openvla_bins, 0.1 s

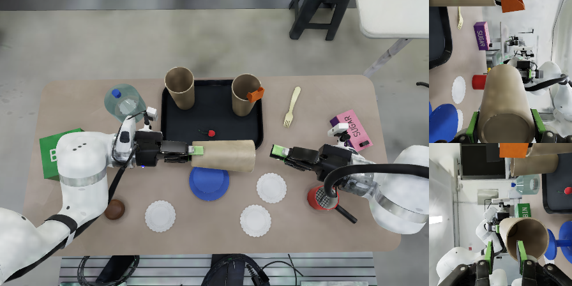R 155 23 667, -94 -29 17, 9 26 96, 36. L -36 30 701, 99 4 10, 11 -26 -96, 69. Camera 875, -1 -25 -97

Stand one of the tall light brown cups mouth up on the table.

128 128 128 128 128 128 107 129 128 133 128 132 127 85
